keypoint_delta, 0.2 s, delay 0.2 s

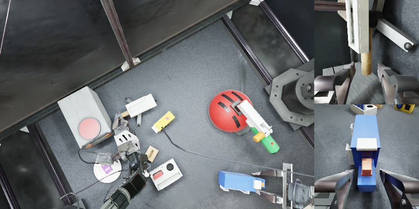R 331 724 -144, -85 52 11, 12 0 99, 45. L -133 713 73, -36 44 82, 18 90 -39, 36. Camera 753, 0 99 17, 100 0 0

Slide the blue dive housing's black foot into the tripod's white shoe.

R499497499506500543495500456 L501500500494467515507532486
